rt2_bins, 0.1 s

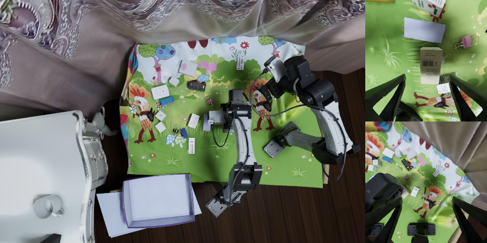R 276 -239 327, 50 -1 -86, -1 -100 0, 98. L 268 -60 91, 3 7 -100, 75 -66 -2, 85. Camera 335 159 1288, 6 -6 -100, -70 -71 0

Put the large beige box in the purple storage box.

0 128 128 128 128 128 128 0 128 128 128 128 128 128 37
